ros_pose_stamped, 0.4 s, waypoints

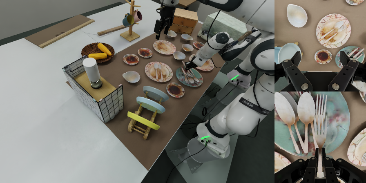R 382 132 78, 25 -18 -95, 63 78 2, 10. L 574 353 340, -8 2 -100, 1 -100 -2, 88. Camera 263 988 723, 31 -50 -81, -74 -66 11
right_pose: {position: {x: 0.3821, y: 0.1321, z: 0.0784}, orientation: {x: 0.332, y: 0.931, z: -0.042, w: 0.147}}
right_gripper: {position: 0.0105}
left_pose: {position: {x: 0.5742, y: 0.3528, z: 0.3399}, orientation: {x: -0.999, y: -0.007, z: 0.040, w: 0.010}}
left_gripper: {position: 0.0876}

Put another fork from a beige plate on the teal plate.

right_pose: {position: {x: 0.3446, y: 0.1325, z: 0.0487}, orientation: {x: 0.377, y: 0.914, z: -0.057, w: 0.138}}
right_gripper: {position: 0.0001}
